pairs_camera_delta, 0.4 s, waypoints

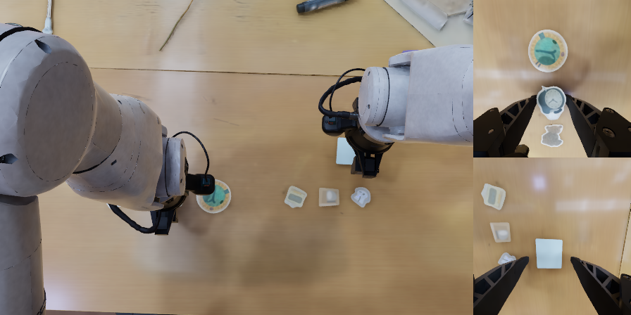R 220 -18 847, 0 23 97, 8 -97 23, 73. L -120 70 844, 0 25 97, -1 97 -25, 47. Camera 858, 0 -23 -97

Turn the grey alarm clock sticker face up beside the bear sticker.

R: position x=+0 y=+1 z=+1 rotation rx=+0.0 ry=+0.0 rz=-0.1 grip=+1 | L: position x=+2 y=+1 z=+6 rotation rx=+0.1 ry=+0.2 rz=+0.0 grip=-11
